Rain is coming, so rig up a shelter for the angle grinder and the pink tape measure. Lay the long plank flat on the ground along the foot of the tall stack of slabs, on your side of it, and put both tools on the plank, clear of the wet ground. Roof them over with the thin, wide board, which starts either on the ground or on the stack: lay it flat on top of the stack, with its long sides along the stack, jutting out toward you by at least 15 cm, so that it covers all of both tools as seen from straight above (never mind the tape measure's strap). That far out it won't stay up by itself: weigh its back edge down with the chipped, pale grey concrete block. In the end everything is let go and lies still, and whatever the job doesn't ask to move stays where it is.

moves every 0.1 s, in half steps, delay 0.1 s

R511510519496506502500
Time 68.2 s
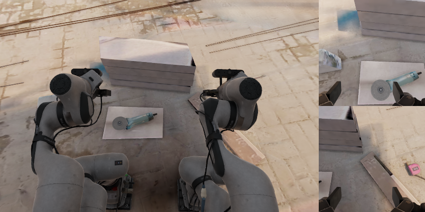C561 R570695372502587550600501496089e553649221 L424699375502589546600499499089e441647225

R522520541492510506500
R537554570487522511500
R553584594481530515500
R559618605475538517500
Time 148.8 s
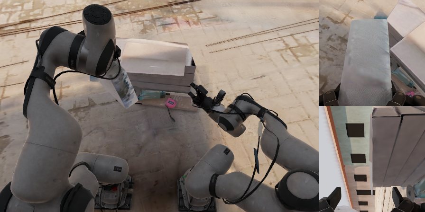C561 R541715398435500576500600500089e607648256 L444660388480593532577494563074e432627254

L592426652518548497490
L592420654520546497490
L595416649522546497490
L595412647522546497490
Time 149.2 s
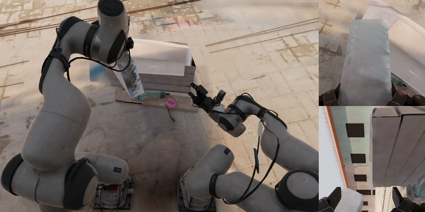C561 R541715398435500576500600500089e607648256 L455662408486592538587494548074e434623268

L595410645522546497490
L595408644524544497490
L595406645524544497490
L595404645526544497490
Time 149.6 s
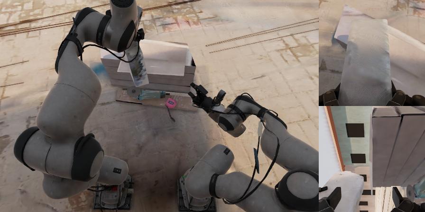C561 R541715398435500576500600500089e607648256 L466664428492590543595493531074e437621284

L595402645526544497490
L595402647526544499490
L595400647528542499490
L595398647528542499490
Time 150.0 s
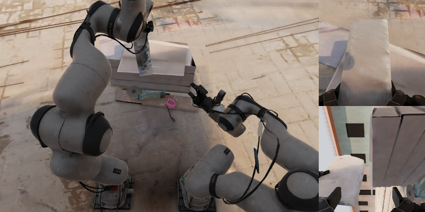C561 R541715398435500576500600500089e607648256 L476665444498588548598493516074e440622299

L595398645530540499490
L589396634530538499490
L582394622528534499490
L569390597526530499490
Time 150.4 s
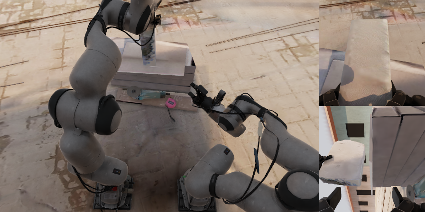C561 R541715398435500576500600500089e607648256 L487666464504585553600496499074e445627316

L558388577526524497490
L543384550524518495490
L532384530522514495490
L525384517520512493490
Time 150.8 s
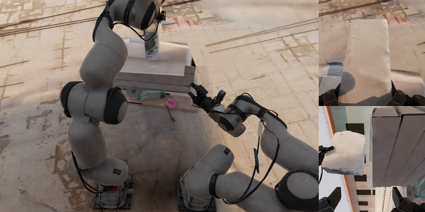C561 R541715398435500576500600500089e607648256 L492667472506584554600497493074e447631324

L520384509520512493490
L520388505518510493490
L520390505518510493490
L518392503518510493490
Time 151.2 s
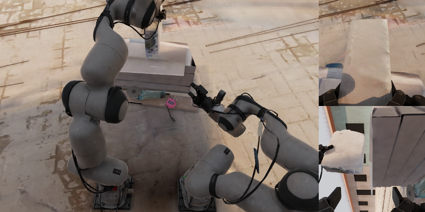C561 R541715398435500576500600500089e607648256 L492666474507583555600497492074e447632325

L518392503518510493490
L518394503518510493490
L522406497518512493490
L524420493518516493490
L523432489518516493490
L523438485518516493490
L519434483518514493490
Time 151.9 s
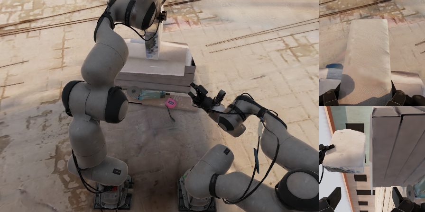C561 R541715398435500576500600500089e607648256 L493669474508583555599497490074e447632325

L515424483518512493490
L511414483518512493490
L509408484518510493490
L509404486520510493490
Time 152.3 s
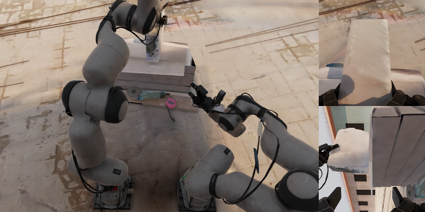C561 R541715398435500576500600500089e607648256 L494674474509584554599497488074e447632325

L509404486520510493490
L509406486520510493490
L507408486518508493490
L503424486516506493490
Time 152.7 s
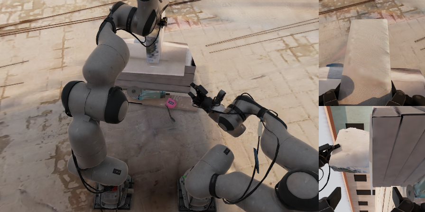C561 R541715398435500576500600500089e607648256 L495676473509583554599497488074e447632325

L501440484512504495490
L497462484508502498490
L493482482504500498490
L493492482502500500490
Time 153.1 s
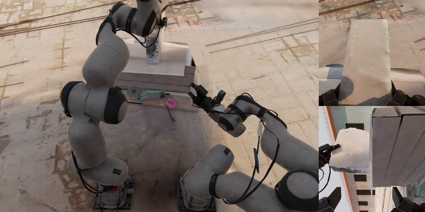C561 R541715398435500576500600500089e607648256 L494676473510583555599497488074e447631324

L491502482500498500490
L491502482
L491502482
L491502480
L493502480
L493502480
L493502480
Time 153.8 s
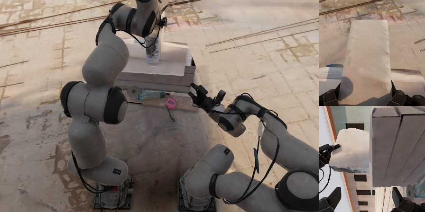C561 R541715398435500576500600500089e607648256 L494676473510583555599496488074e447631324

L493502480
L493502480
L493502480
L493502482
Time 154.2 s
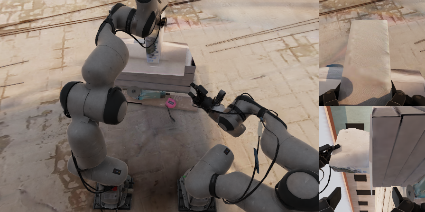C561 R541715398435500576500600500089e607648256 L494676473510582556599496489074e447631324

L493502482
L493502482
R500500500500500500461 L495502482496500502515
R500498500500500500461 L495502482496500502515
R500498500500500500464 L493502482496500502515
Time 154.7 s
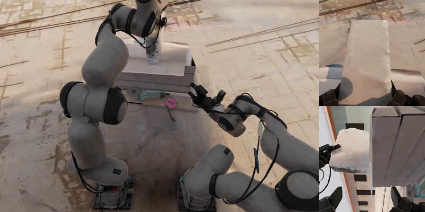C561 R541715398435500576500600500076e607648256 L494676473510582556599496489079e447631323

R500500500500500500474 L495500482498500502510
R498500500498498500484 L495480474
R496502502498496500495 L496462466
R492502506498494498500 L496438454
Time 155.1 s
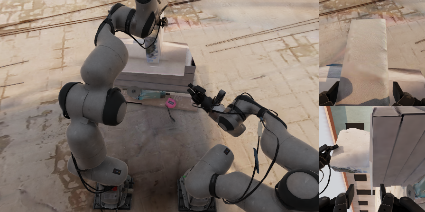C561 R541714398434500576500600500049e607647256 L493674472509582557599497489089e446630321

R490502508498490498500 L495424444
R487502511498488498500 L469436433495500488500
R485504513498486498500 L440452429497500476500
R483504517498484500500 L398494429496498458500
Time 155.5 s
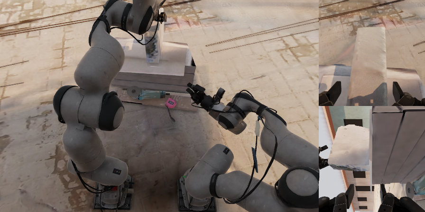C561 R539714399431502572502600499050e607647259 L490663466512581557599492491089e443626314

R483504517500482500500 L364524431499500446500
R485506519500482500500 L346544431501500440500
R485506521500482502500 L342554430503500438500
R485506521500482502500 L350552427503500438500
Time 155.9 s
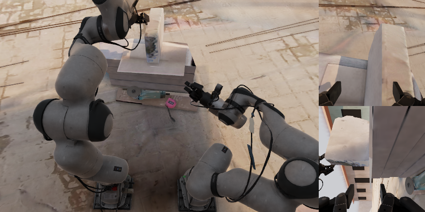C561 R535714402424503565503600498050e608645265 L466666458533576556593464494089e437622303

R485506521500482502500 L360544431505500436500
R485506523500482502500 L372546428505502434500
R485506525500482504500 L382550424503504430500
R485504529502484504500 L410562416502506424500
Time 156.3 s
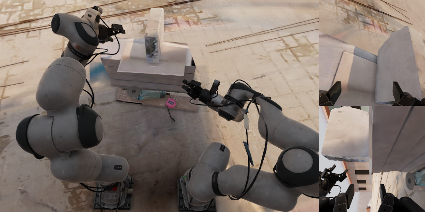C561 R532714405419503558503600499050e609644273 L442676448554561557576435498089e431621295

R484504533502484504500 L432572411504508420500
R484504539502486504500 L475588405504508422500
R482504543502488504500 L503598406504508424500
R484504545502492504500 L532604410504508428500
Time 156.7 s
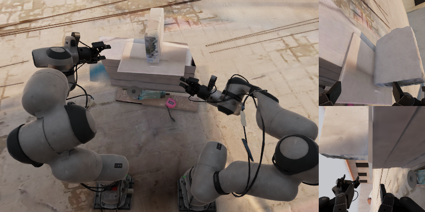C561 R528714410414502552502600499050e610644282 L432692432575537554544410501089e427621295

R486504545500496504500 L546606416505508432500
R490504543 L549598432505506438500
R494504542 L547592448505504444500
R498504540 L546560502508502460500
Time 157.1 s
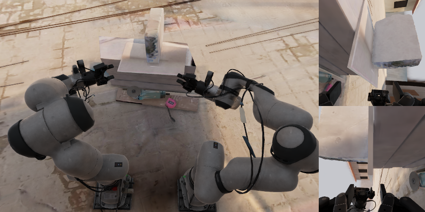C561 R525714415413502549502600500050e611645290 L440710416586512549511401505089e425623303

R498506540 L545534550511500473500
R500508536 L540506582513498487500
R502508532 L541492596514500495500
R503508528498504504500 L534484588514500499500
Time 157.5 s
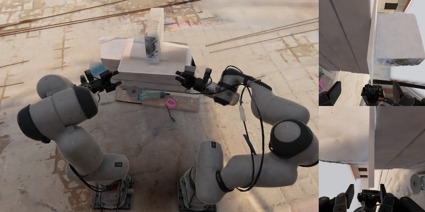C561 R523714419412502548502600500050e611646294 L447717420587503550500400506089e425626314

R505508526498506504500 L524484577514500501500
R507508520498506504500 L511486560512498501500
R507508516498506506500 L502488548510498502500
R509506514498506506500 L500490540510498502500
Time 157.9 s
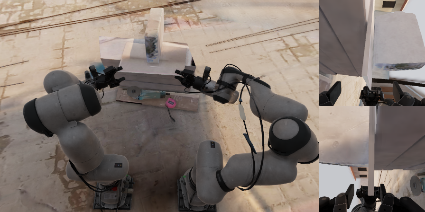C561 R523714421412502548503600500050e610646296 L450716425587502549500400504089e426627318

R509506512498506506500 L500488536510496500500
R509506512500506506500 L500488534508496500500
R509506512500506506500 L500488534508496500500
R509506512500506506500 L502488534510498500500
R508506510500506506500 L502488534510498500500
R508506510500506506500 L502488534510498500500
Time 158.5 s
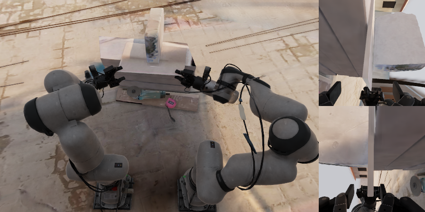C561 R523714421412502548502600500050e611646296 L450716425587502549500400504089e426628318

R506504510500506504500 L502486534510498500500
R504502508500504504500 L502486532510498500500
R504502508 L501488528508498502500
R504502508 L501490522508498502500
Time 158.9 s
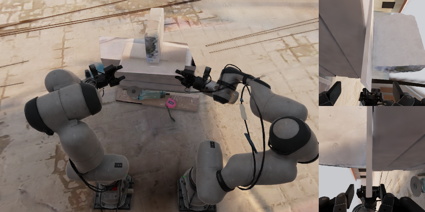C561 R523714421413502548502600499050e611647296 L450716427587501549500400503089e426628319

R504502508 L501492520508498500500
R504504506 L501492520508498500500
R504504506 L501492520508498500500
R504504506 L501492518508498502500
R502502506 L501492518508498502500
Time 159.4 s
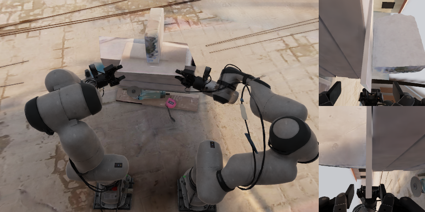C561 R523715422413501549501600499050e611647296 L450716428587501550499400503089e426628319

R502502506 L503494516506500502500
R502502504 L501496514
R502502504 L501496512
R504502504 L501496512
